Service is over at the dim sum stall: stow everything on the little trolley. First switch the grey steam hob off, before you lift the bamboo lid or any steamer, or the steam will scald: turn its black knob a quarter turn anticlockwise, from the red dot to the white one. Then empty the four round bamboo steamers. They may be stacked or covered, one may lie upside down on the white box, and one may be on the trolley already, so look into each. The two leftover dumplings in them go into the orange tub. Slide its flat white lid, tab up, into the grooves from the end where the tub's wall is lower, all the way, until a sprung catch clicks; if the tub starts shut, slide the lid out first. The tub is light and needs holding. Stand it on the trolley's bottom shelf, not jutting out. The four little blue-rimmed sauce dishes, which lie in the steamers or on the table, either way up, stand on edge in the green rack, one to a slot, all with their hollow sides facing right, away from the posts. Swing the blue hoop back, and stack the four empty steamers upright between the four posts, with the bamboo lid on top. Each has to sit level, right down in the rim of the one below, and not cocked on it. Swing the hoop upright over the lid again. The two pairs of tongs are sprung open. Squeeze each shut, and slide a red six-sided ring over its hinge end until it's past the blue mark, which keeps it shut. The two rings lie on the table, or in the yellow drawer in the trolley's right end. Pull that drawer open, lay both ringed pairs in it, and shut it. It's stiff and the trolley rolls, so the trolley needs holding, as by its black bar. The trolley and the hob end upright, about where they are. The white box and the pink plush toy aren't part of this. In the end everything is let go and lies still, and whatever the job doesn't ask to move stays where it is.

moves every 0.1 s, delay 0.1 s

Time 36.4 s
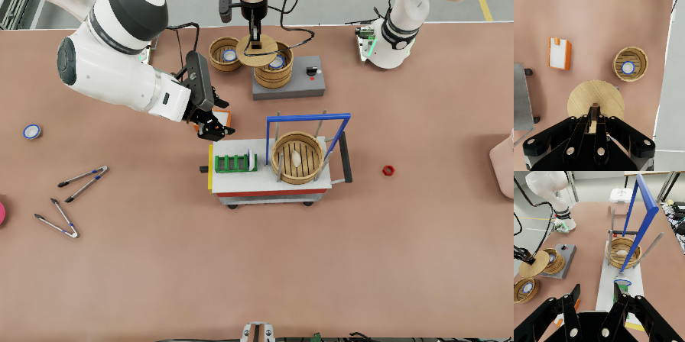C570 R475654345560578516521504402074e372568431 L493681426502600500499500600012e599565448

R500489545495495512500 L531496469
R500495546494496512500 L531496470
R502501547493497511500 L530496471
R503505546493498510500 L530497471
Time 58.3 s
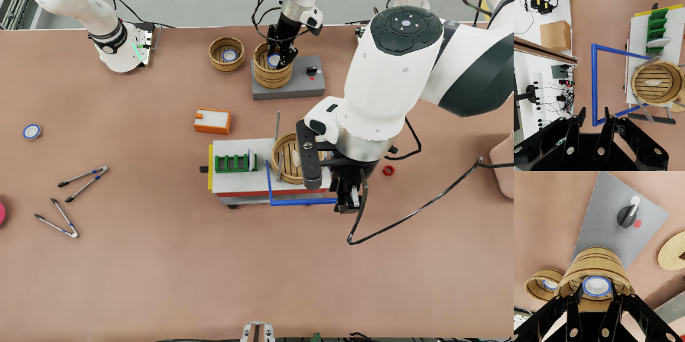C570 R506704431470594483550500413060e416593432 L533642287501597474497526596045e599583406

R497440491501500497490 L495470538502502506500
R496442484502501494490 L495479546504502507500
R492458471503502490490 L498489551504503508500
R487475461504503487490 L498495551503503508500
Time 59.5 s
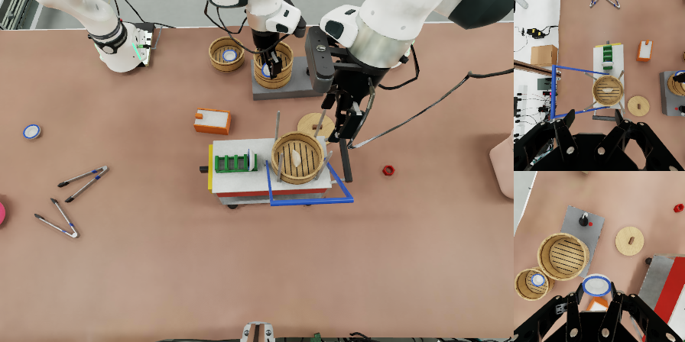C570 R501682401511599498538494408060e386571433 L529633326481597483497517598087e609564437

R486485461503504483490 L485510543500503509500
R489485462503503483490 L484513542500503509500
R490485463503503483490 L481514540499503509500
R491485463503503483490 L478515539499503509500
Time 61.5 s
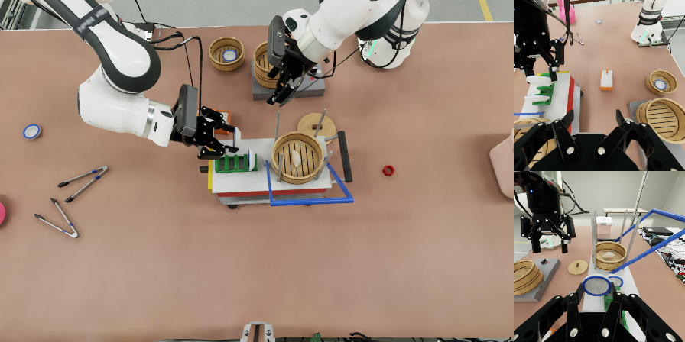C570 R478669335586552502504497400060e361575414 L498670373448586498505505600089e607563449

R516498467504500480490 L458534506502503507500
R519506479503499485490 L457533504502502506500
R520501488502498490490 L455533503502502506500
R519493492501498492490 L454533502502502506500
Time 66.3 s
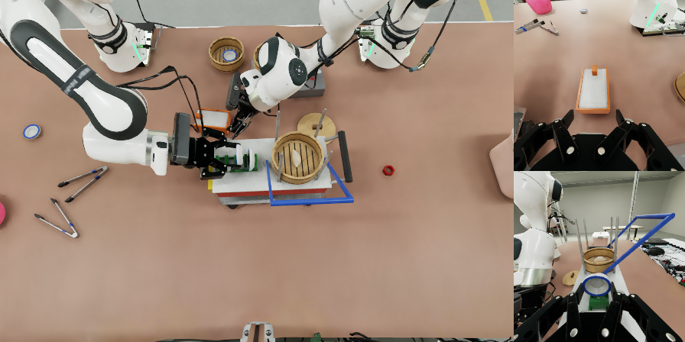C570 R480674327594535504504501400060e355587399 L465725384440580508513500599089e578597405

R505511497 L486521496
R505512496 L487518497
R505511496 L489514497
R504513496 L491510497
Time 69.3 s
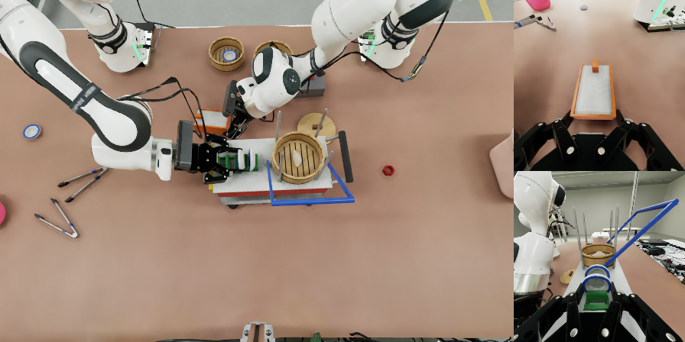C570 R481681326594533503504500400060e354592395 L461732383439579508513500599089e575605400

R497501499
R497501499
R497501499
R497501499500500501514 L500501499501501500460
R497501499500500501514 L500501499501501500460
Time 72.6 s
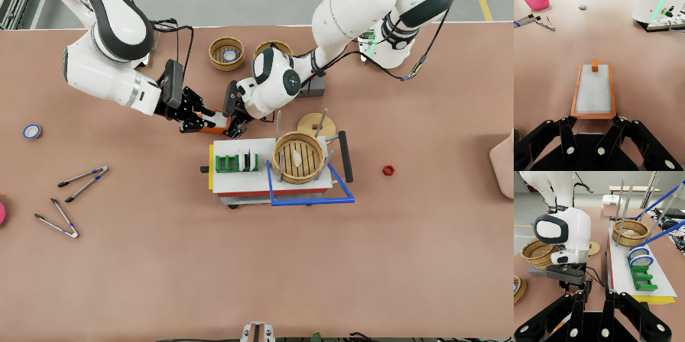C570 R459678358571570502507496400036e371564444 L461732383439579509514500599075e575605401

R468523534496504518500
R469524533496505518500
R469525531496505518500
R470527528497507519500
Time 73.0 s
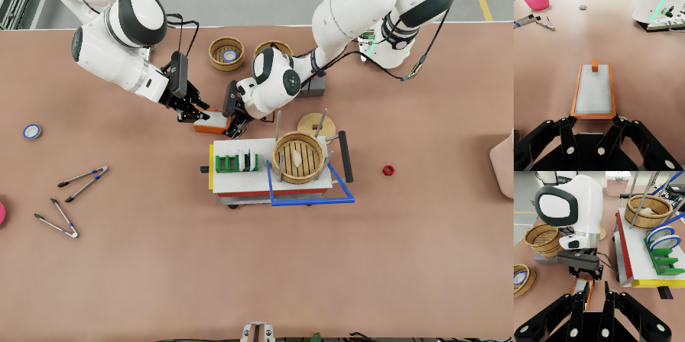C570 R453686369560580502506498400036e379564458 L461732383439579509514500599075e575605401

R470528525497508520500
R472530522497509520500
R473530519498509519500
R478522512497507515500
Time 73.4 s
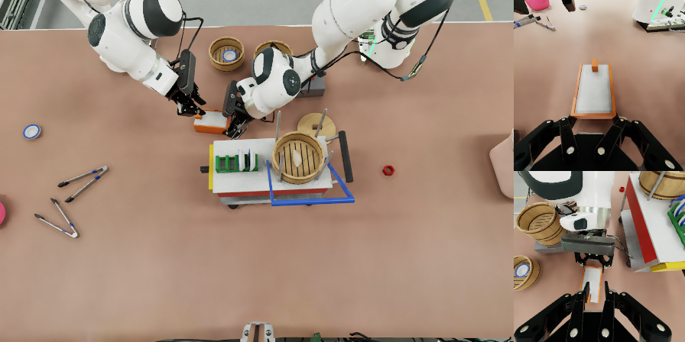C570 R448695379545590501500501400036e384566466 L461732383439579509514500599075e575605401

R479519507497506513500
R480516503497506512500
R480515501498506511500
R482513500497505510500
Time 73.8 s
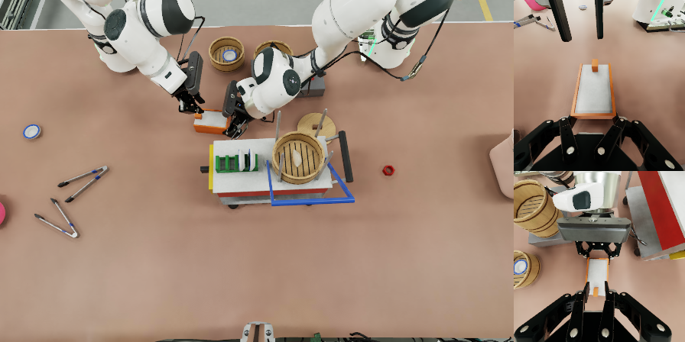C570 R445702384534594500494502400036e387567469 L461732383439579509514500599075e575605401

R484509498497504508500
R485507497496504508500
R485507496496503507500
R486507496496503507500
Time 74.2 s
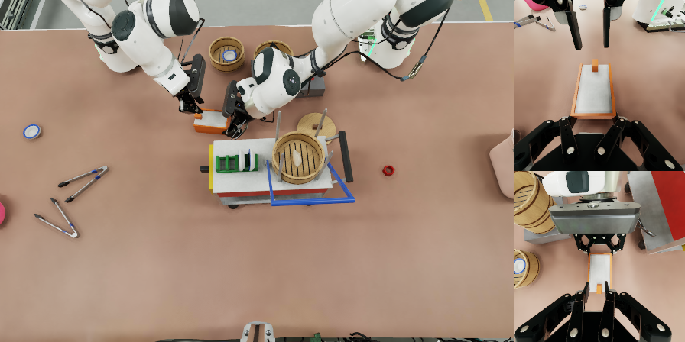C570 R443706386528596501491504400036e389568469 L461732383439579509514500599075e575605401

R485507496496503507500
R485507496496503507500
R486505494495503507500
R488503493495502505500
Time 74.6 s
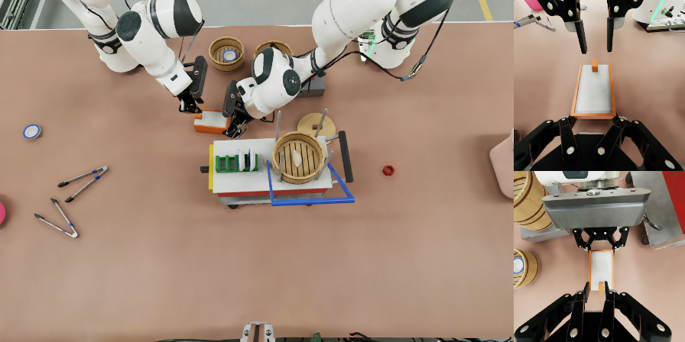C570 R442708388525597502489505401036e390569470 L461732383439579509514500599075e575605401

R489501491495501504500
R489500491495501504500
R489499491495501504500
R490499491495501503500
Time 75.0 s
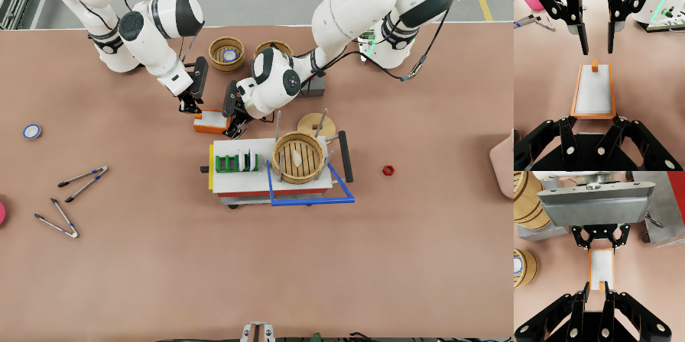C570 R441709388523597501488504401036e391569471 L461732383439579509514500599075e575605401

R491499492496501503500
R494499495497500502500
R497499498
hold
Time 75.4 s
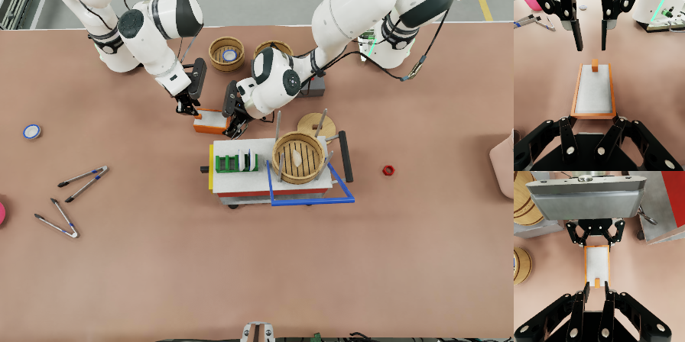C570 R439709385520598498487500401036e392570473 L461732383439579509514500599075e575605401

R502500503
R503500504
R503500503
R502500502
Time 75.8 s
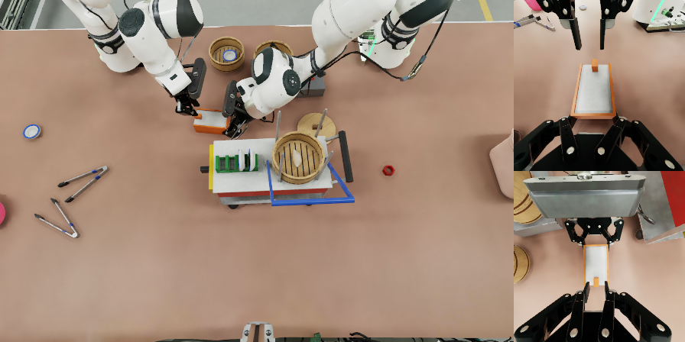C570 R438708385519598497488499401036e393571474 L461732383439579509514500599075e575605401

R502500502
R502500502
R502500502
R502500502
R502500501
R501507503
R500515504
R500521504
R500523501
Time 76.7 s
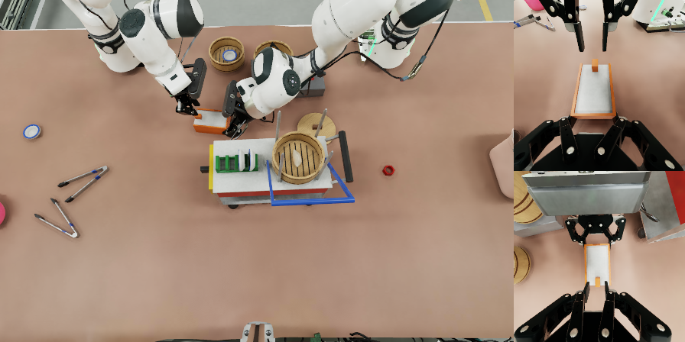C570 R438710387519598497487500401036e394571473 L461732383439579509514500599075e575605401

R501520499
R503515497
R505511496500498497500
R507508496500498497500
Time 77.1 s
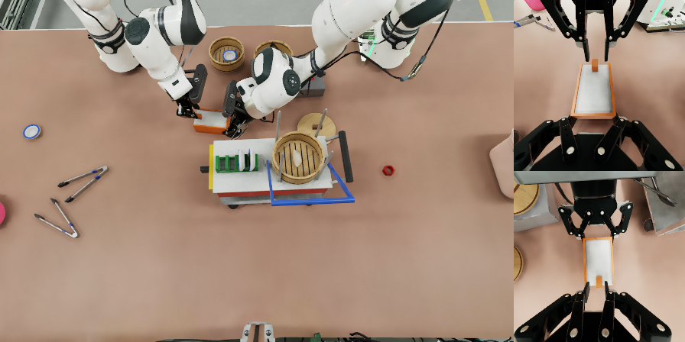C570 R436717388518598498485500401036e397572469 L461732383439579509514500599075e575605401

R509506495499498497500
R510506495499498497500
R510505494499497497500
R509502493498497497500
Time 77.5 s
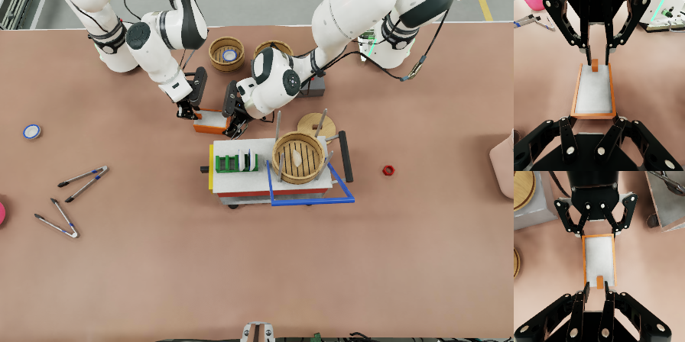C570 R436720389518598498485501401036e398573468 L461732383439579509514500599075e575605401

R500500500500500500500
hold
hold
hold
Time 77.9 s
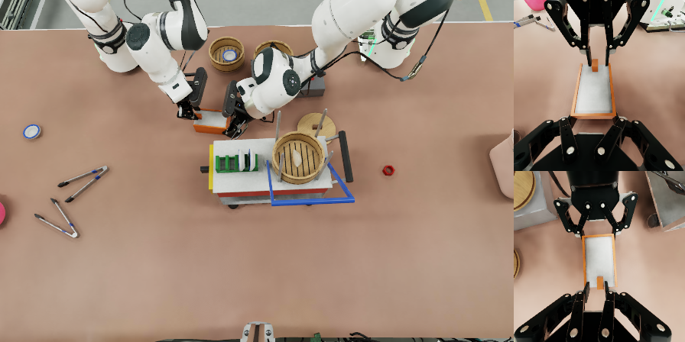C570 R436721389519598498484501401036e399573467 L461732383439579509514500599075e575605401

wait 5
R501500498
R503500497499499499500
R505500495
R506500494499498498500
R507500493499498498500
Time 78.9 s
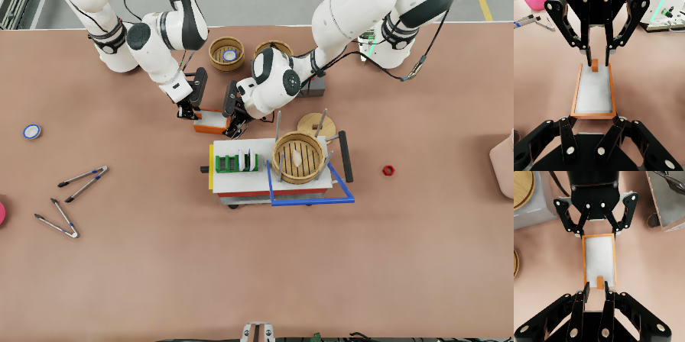C570 R436721389518598498485501401036e399573467 L461732383439579509514500599075e575605401

R508499492499497497500
R509499493499497497500
R508498493499497497500
R508498493499498497500
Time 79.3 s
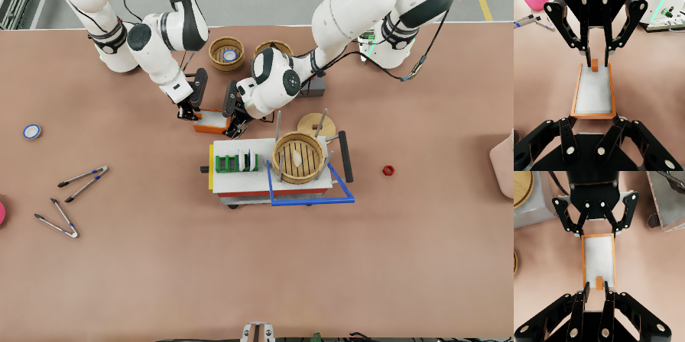C570 R436721388518598498485501401036e399573467 L461732383439579509514500599075e575605401

R508498494499498497500
R508498494499498497500
R507498494499499497500
R505498496
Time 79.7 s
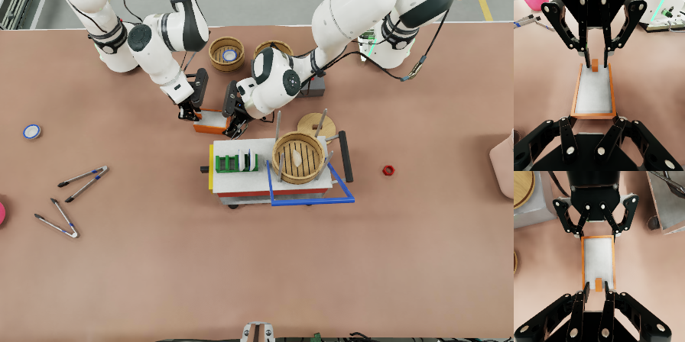C570 R437721387519598498487500401036e399573466 L461732383439579509514500599075e575605401

R503499498
hold
hold
hold
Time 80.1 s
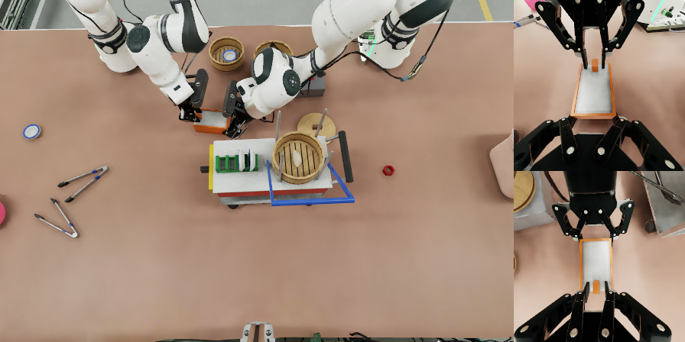C570 R438721386520598497487500401036e399573465 L461732383439579509514500599075e575605401

hold
hold
hold
R499500501500500500464
R499500501500500500464
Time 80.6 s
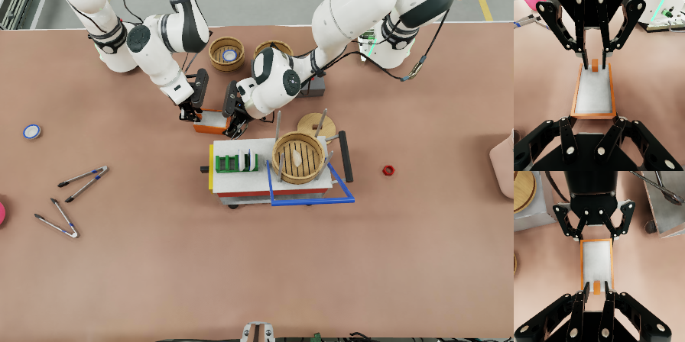C570 R438721386521598497487500401035e399573465 L461732383439579509514500599075e575605401

R499500501500500501465
R499500501500500501480
R499500501500500501486
R499500501500500501486
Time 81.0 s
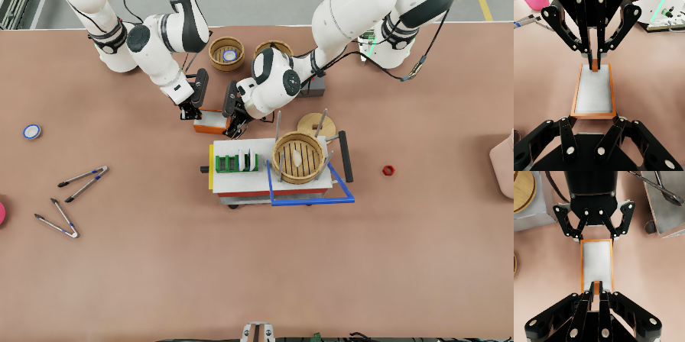C570 R438721386521598497487500401014e399573465 L461732383439579509514500599075e575605401

R499500501500500501486
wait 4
R498501500
R497501500
R494501501
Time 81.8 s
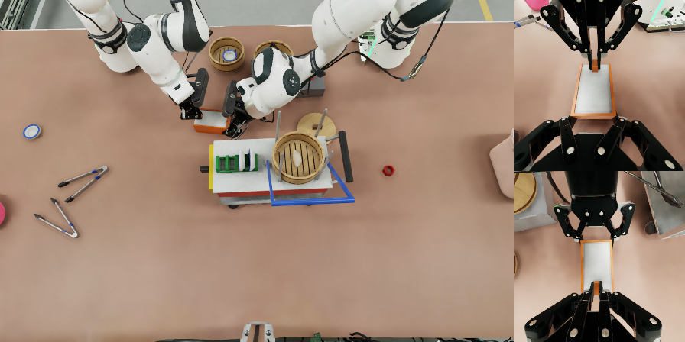C570 R439720387521598497487500401014e399573466 L461732383439579509514500599075e575605401

R491501501
R487501502
R484501502
R476501503
R469501503
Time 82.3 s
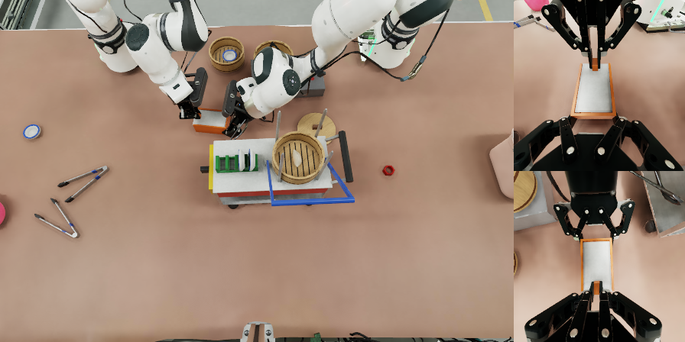C570 R437720387520598497486500401014e398573466 L461732383439579509514500599075e575605401

R466501504
R466500505
R468500505501497498490
R471500505501497498490
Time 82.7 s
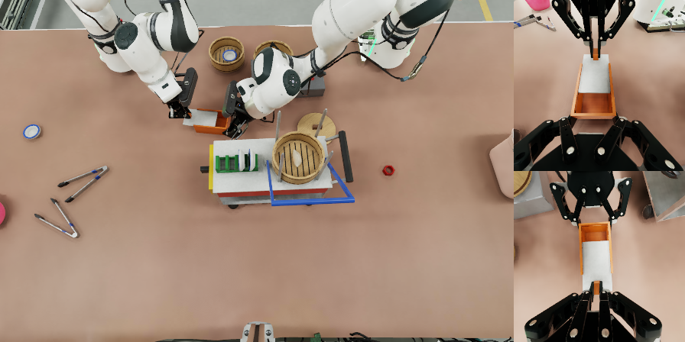C570 R427720388519598496485499401014e395571466 L461732383439579508513500599075e576605401

R475500505501497498490
R478500504500497498490
R480500504500497499490
R481501503e491496498
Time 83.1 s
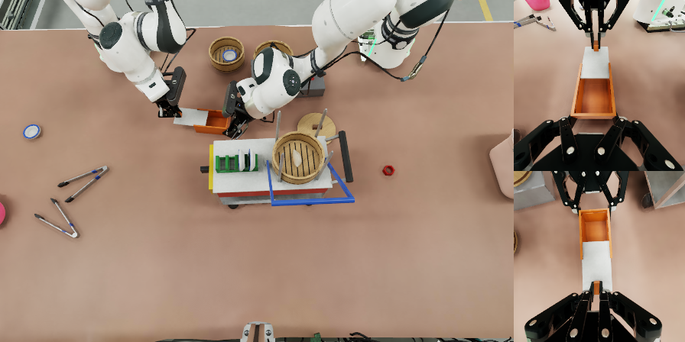C570 R419720389520598497485500401014e390568464 L461732383439579508513500599075e576605401

R479501503
R477501503
R477501503
R479501503
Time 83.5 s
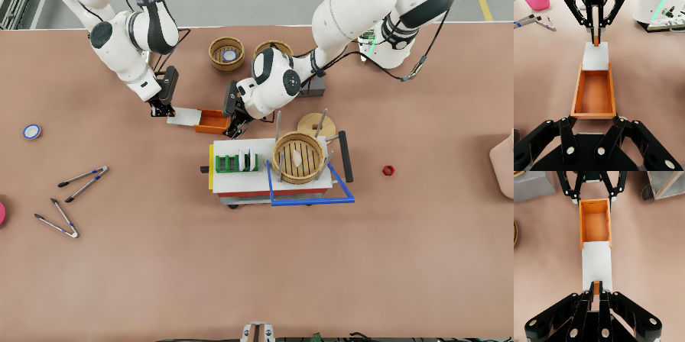C570 R413720390519598498486500401014e387567464 L461732383439579508513500599075e576605401

R482500503
R488500502
R490499501
R491498499
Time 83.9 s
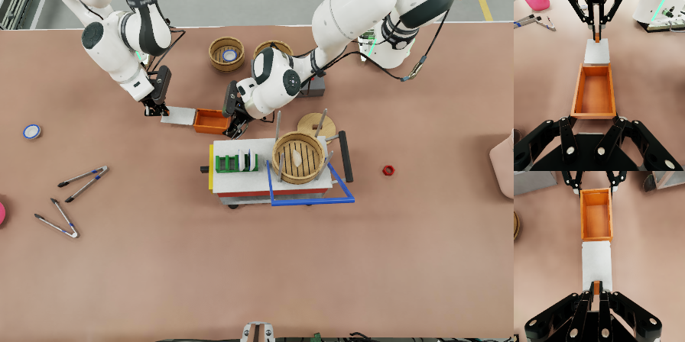C570 R408721391519598499487501401014e386566464 L461732383439579508513500599075e576605401

R491498499
R490498498
R489498498
R491497497
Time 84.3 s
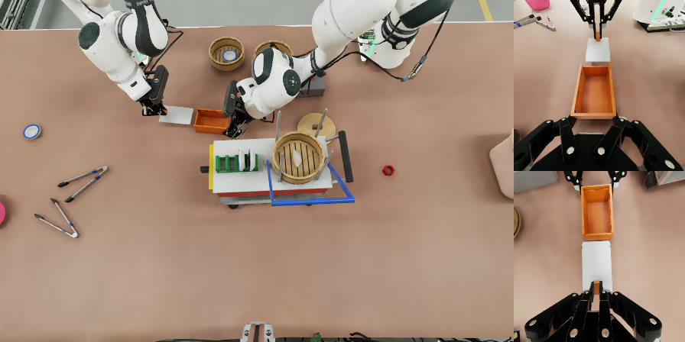C570 R406721392520598499487502401014e385566464 L461732383439579508513500599075e576605401

R494497497
R496497496
R498497496497499499490
R498497496497499499490e511505516
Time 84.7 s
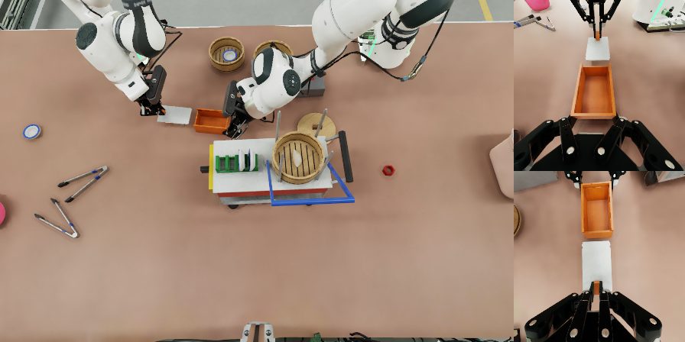C570 R404721392520598500487502401014e385566464 L461732383439579509514500599075e576605401

R498497496e511506516
R496497496
R495497496
R496498498
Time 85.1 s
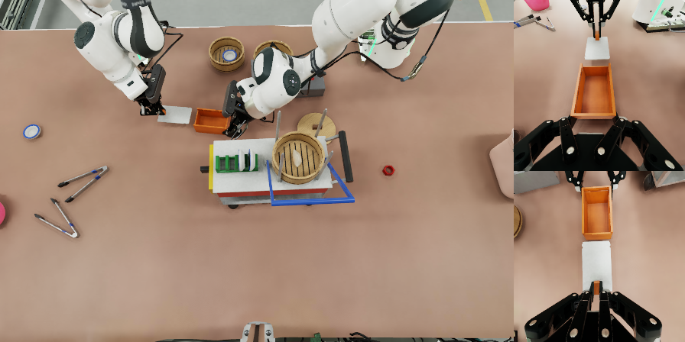C570 R405721391522598498487501401014e386567466 L461732383439579509514500599075e575605401

R497500499
hold
hold
hold
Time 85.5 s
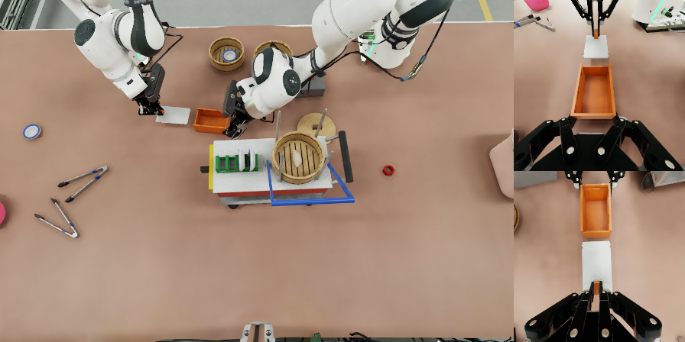C570 R403720391520598497488499401014e388568469 L461732383439579509514500599075e575605401

R502501500
R503501501
R503500501
R504500501
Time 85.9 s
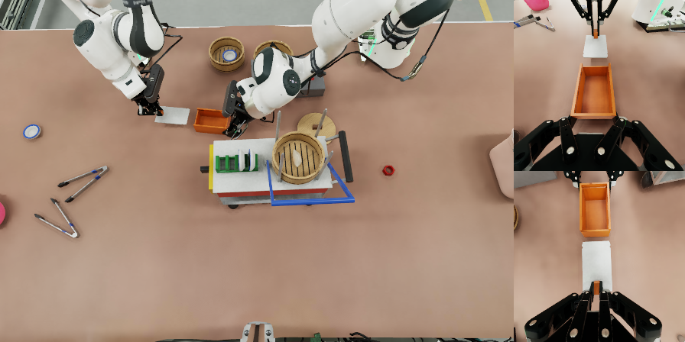C570 R403720391520598497487499401014e389568469 L461732383439579509514500599075e575605401

R504500501
R503500500
R503500500
R503500500 L500500500500500500515
R503500500 L500500500500500500515
R503500500 L500500500500500500515
R503500500 L500500500500500500511
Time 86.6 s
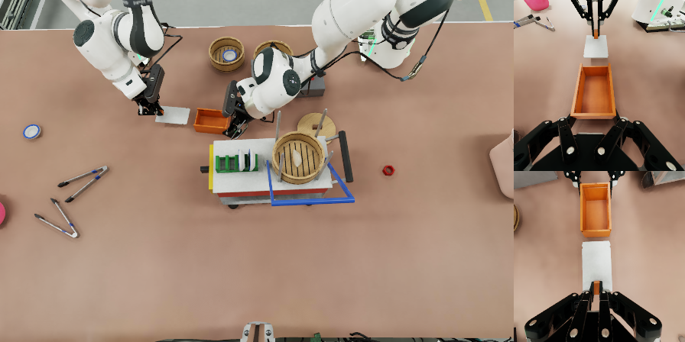C570 R403720391520598497487500401014e388568469 L461732383439579509514500599084e575605401

R502500499
hold
hold
hold
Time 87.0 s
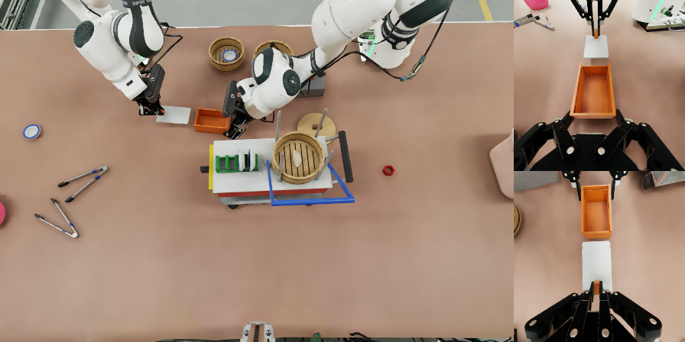C570 R404720391521598498487501401014e388567468 L461732383439579509514500599089e575605401

hold
hold
hold
R496501497497500499490 L505491498
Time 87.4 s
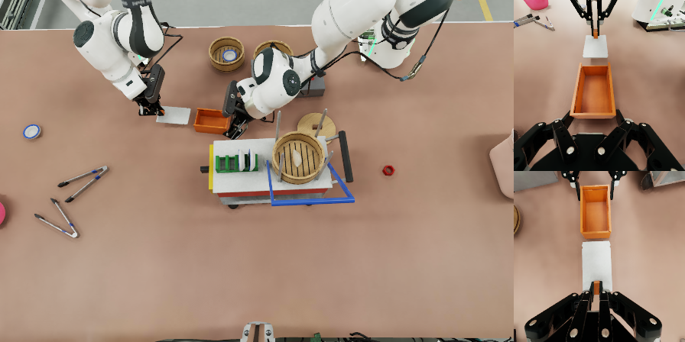C570 R404720391521598497487500401014e387567467 L461732383439579509514500599089e575605401

R491502493495500497490 L511484498
R489499492495501493490 L519473496
R486498493497500491490 L528464497
R488498497499501493490 L525470500
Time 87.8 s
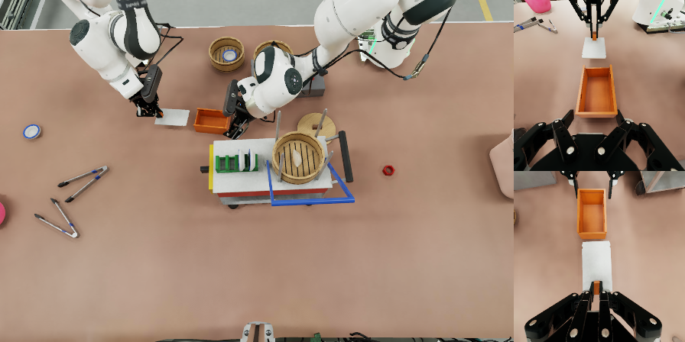C570 R402720388525597492488495401014e386567466 L462729381439579508514501599089e577602401

R491495499501500492490 L526466500499502498500
R494492499502499491490 L525463499498504497500
R495492500502498492490 L521467500498504497500
R495492498503497493490 L521463496497505496500
